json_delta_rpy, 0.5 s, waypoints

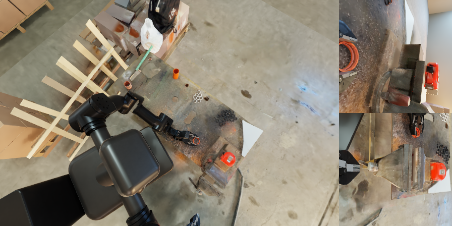R 127 -414 235, 56 19 -80, 32 -95 0, 0. L 381 -110 29, 61 -72 -35, -75 -66 4, 47. Camera 205 -24 1034, 12 19 -98, 85 -52 0

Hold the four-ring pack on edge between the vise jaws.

{"right": {"position": {"x": 0.0, "y": 0.2, "z": -0.1}}, "left": {"position": {"x": -4.9, "y": -13.7, "z": 48.6}, "rotation": {"roll": -0.3, "pitch": 32.5, "yaw": 8.2}, "grip": 0.04}}
